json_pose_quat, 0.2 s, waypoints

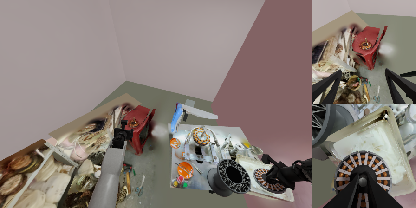R 294 -554 191, 10 15 -98, 68 -74 -4, 15. L 608 297 144, 79 10 -60, 0 -99 -16, 89. Base. Camera 158 59 868, 72 0 -70, 0 -100 0
{"right": {"position": [0.294, -0.554, 0.191], "rotation": [0.051, -0.929, -0.360, -0.071], "gripper": 0.015}, "left": {"position": [0.608, 0.297, 0.144], "rotation": [0.071, -0.894, 0.037, -0.441], "gripper": 0.089}, "base": [0.000, 0.000, 0.000]}

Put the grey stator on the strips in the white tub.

{"right": {"position": [0.296, -0.564, 0.165], "rotation": [0.029, -0.930, -0.364, -0.027], "gripper": 0.000}, "base": [0.000, -0.001, 0.000]}
